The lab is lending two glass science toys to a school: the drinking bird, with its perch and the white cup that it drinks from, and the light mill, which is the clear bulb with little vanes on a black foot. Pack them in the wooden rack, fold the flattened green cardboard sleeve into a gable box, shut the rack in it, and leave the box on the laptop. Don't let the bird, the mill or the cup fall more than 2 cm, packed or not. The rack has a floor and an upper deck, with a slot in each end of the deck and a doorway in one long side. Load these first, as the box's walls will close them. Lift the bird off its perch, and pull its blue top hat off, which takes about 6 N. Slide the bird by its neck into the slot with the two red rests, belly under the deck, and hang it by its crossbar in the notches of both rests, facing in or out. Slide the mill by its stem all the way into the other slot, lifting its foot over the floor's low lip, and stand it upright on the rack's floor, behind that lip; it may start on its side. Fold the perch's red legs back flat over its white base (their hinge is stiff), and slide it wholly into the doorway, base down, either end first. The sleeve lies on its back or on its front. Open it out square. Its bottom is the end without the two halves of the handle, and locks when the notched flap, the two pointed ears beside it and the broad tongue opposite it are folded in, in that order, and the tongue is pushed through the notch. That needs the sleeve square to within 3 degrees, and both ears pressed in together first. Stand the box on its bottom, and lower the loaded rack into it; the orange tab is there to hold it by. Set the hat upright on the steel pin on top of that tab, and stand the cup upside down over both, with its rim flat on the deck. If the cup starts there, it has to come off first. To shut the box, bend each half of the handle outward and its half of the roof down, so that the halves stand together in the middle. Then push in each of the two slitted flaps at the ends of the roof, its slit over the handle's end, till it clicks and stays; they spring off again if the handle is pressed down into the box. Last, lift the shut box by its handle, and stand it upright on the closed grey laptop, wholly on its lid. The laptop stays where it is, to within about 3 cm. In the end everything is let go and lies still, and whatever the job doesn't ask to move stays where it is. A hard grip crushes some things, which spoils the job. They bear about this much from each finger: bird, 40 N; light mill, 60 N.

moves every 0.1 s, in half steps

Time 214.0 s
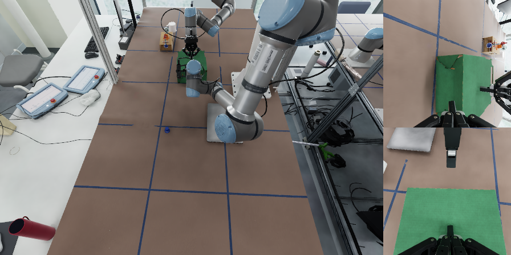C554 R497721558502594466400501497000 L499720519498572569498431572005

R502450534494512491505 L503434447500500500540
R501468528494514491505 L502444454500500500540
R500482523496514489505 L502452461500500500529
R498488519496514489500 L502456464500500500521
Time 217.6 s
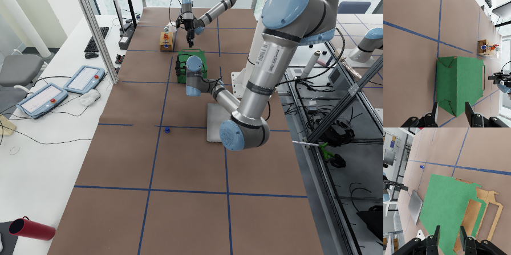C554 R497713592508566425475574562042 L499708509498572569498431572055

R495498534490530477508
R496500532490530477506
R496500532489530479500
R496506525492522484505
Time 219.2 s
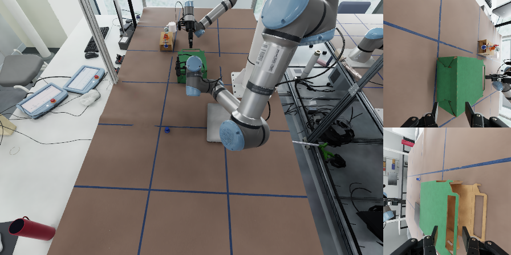C554 R496719599503560420497580560050 L499708509498572569498431572055

R498508499500502500500
R498508499
R498506499
R500508500
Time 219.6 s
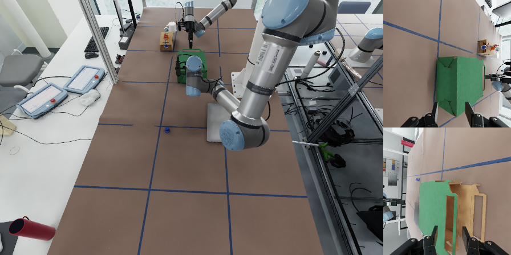C554 R496720599502560420497580560050 L499708509498572569498431572055

R499508502
R499508502
R499508502
R499508502
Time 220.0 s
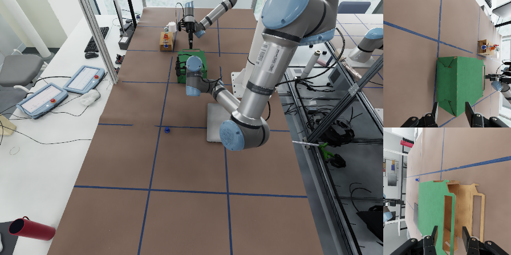C554 R496721599502560420497580560050 L499708509498572569498431572055

R500506500
R498506499
hold
hold
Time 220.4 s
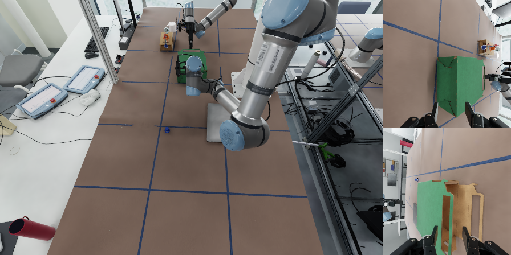C554 R496722599502560420497580560050 L499708509498572569498431572055

hold
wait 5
L498502499
L492506494498502503500
L484514485494506508500
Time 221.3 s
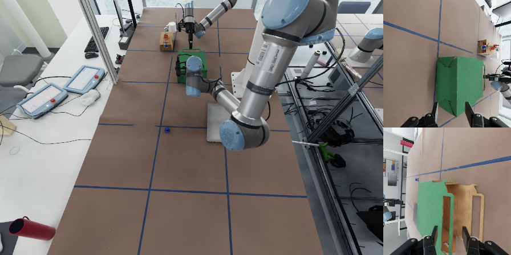C554 R496722599502560420497580560050 L499708509498572569498431572055

L472522474489510514500
L460532460483514519500
L450540447479518524500
L441548432474522528500
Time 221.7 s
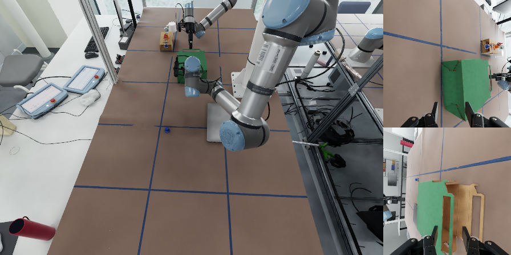C554 R496722599502560420497580560050 L495711505496576565507435576055

L430554420470528530500
L425560408466532532500
L420564394463536532500
L418566383460540533500
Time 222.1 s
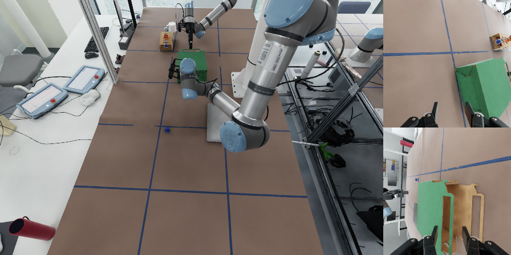C554 R496722599502560420497580560050 L487718495493583555525448582055

L417566371459544531500
L418564363455546529500
L419562356455548526500
L422558348455550523500
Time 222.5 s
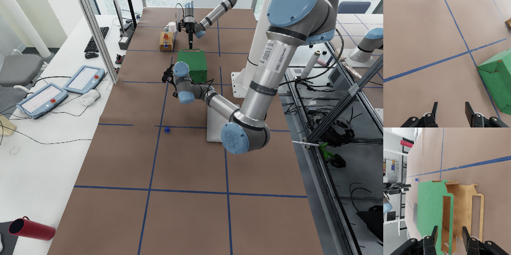C554 R496722599502560420497580560050 L477726479491591541546467582055

L426556343455552519500
L431552340456554515500
L438546340457554510500
L445542340460554507500
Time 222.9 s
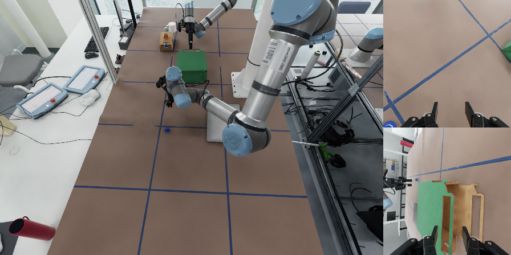C554 R496722599502560420497580560050 L468732461492596526565486574055

L452536345462552504500
L458530350464550501500
L465526358467546497500
L472522368471542495500
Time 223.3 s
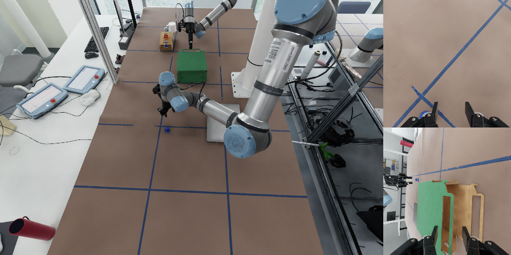C554 R496722599502560420497580560050 L463736443495599512580497560055

L478518380475538493500
L483514394478532493500
L488510410482528494500
L490506427486522495500
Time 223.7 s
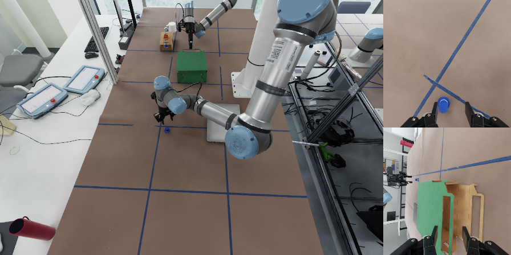C554 R496722599502560420497580560050 L461738431498600503588500548055

L496504446491516496500
L497502465494510498500
L499502479497506498500
L500500487
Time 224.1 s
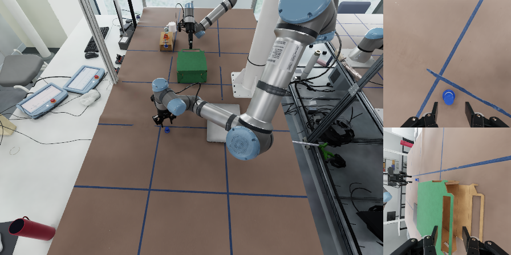C554 R496722599502560420497580560050 L460739426500600500590500543055

L499500492
L499500494
L498500496
hold
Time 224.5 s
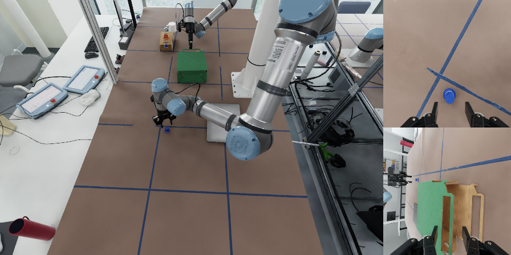C554 R496722599502560420497580560050 L460739425500600500591500542055

hold
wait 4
R501500488
R501502478
R500504470
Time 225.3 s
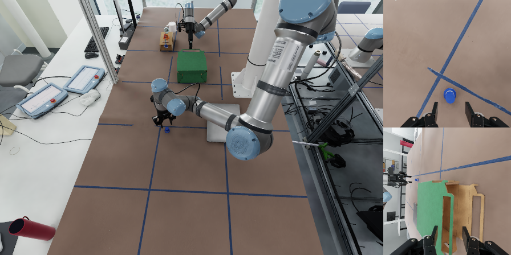C554 R496722598502560420497580560050 L460739425500600500590500543055

R502504464
R502504464
R502504471
R501502473498500499494
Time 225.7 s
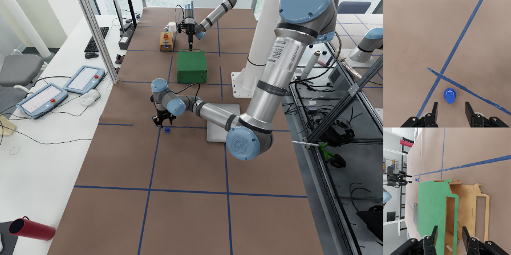C554 R496723594502560420497580560050 L460739425500600500590500543055

R502500474498500499494
R501498476498500499494
R501498476
R501496478
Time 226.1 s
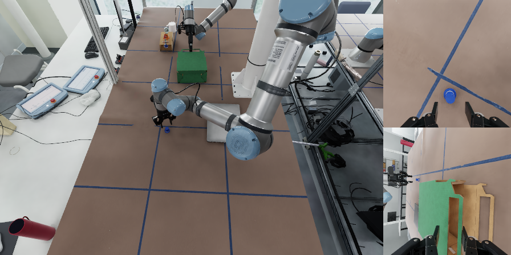C554 R496723592502560420498580560044 L460739425500600500590500543055

R501496478
R501496483
R501482488500498500481
R500466493500498500481
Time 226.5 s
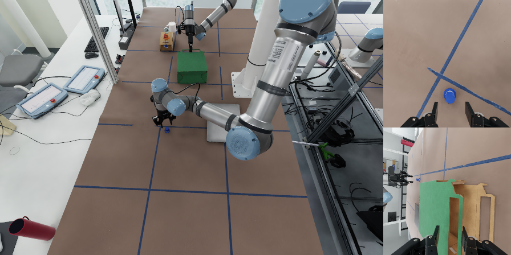C554 R496722590502560420498580560044 L460739425500600500590500543055

R501468496500498500481
R500474500
R502484501500500500465
R502492501500500500475
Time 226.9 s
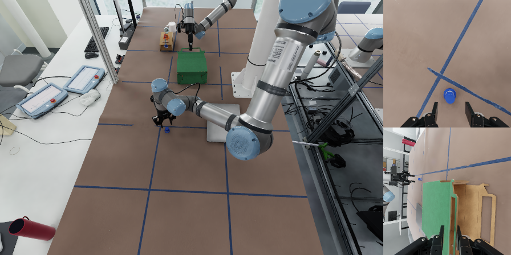C554 R496719589503560420497580560025 L460739425500600500590500543055

R502496501500500500475
R502498501500500500475
R500498500500500500484
hold
